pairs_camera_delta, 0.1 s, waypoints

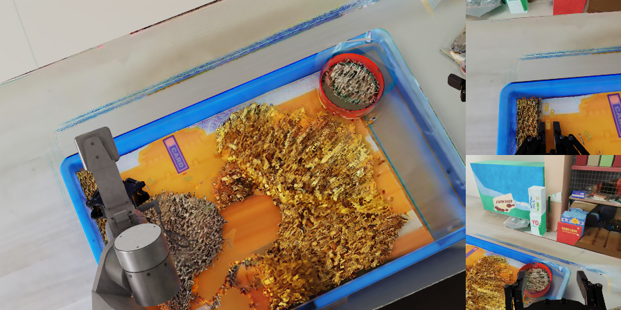R 322 -124 936, -74 -49 46, 64 -71 29, 70. L -184 46 1071, -28 -35 89, 93 -35 15, 10. Camera 1091, 0 -34 -94

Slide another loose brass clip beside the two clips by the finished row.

L: position x=+22 y=+1 z=-46 rotation rx=+1.0 ry=+0.9 rz=+0.7 grip=-1
